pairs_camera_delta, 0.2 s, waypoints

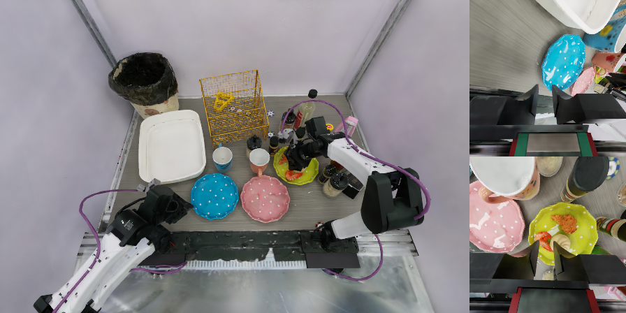R 235 30 868, -45 21 87, 53 -72 45, 30. L -181 191 786, 22 -8 97, 68 -70 -21, 30. Camera 849, -3 -51 -86

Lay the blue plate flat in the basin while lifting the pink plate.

R: position x=+3 y=+21 z=-16 rotation rx=-8.2 ry=+5.0 rz=+11.8 grip=-1 | L: position x=-5 y=+3 z=+2 rotation rx=-1.1 ry=-1.5 rz=+0.3 grip=-1
